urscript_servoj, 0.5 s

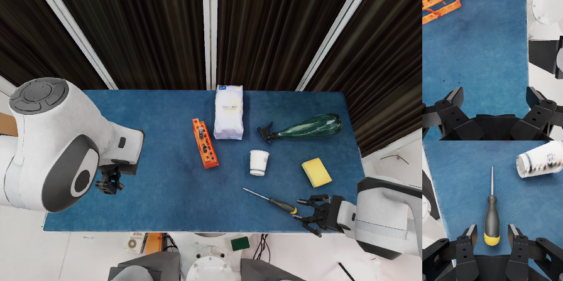R joints -16 1 -13 -165 67 134 153, 291 -288 63, 24 62 -74, 94 -34 1, 43. L joints -6 -40 5 -154 4 112 43, 325 249 304, -3 1 -100, -100 2 3, 85. Camera 183 15 879, 38 3 -92, 8 -100 0
servoj([-0.2840, 0.0148, -0.2333, -2.8847, 1.1758, 2.3365, 2.6720]) # right
rq_move(126) # right
servoj([-0.1053, -0.7050, 0.0842, -2.6896, 0.0683, 1.9575, 0.7421]) # left
rq_move(0) # left

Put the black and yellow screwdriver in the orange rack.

servoj([-0.2791, 0.0254, -0.2313, -2.8805, 1.1810, 2.3423, 2.6712]) # right
servoj([-0.1053, -0.7050, 0.0843, -2.6906, 0.0683, 1.9624, 0.7440]) # left
